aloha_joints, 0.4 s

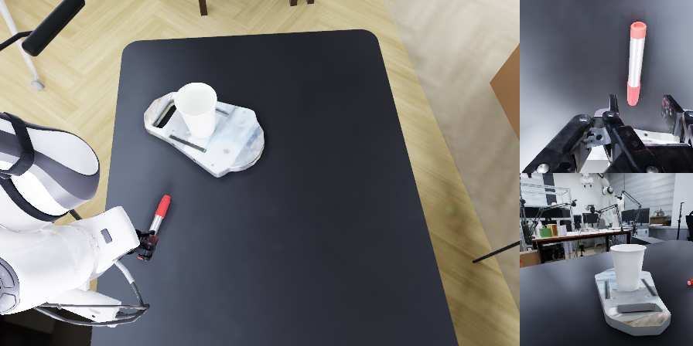R joints -8 6 10 -151 73 154 -132, 436 64 96, 20 45 -87, -92 40 -1, 46. Camera 649 -196 836, 3 45 -89, 100 -7 0
[-0.132, 0.107, 0.182, -2.632, 1.268, 2.679, -2.296, 0.52]

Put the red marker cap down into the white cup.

[-0.214, 0.200, 0.134, -2.612, 1.380, 2.555, -2.584, 0.51]
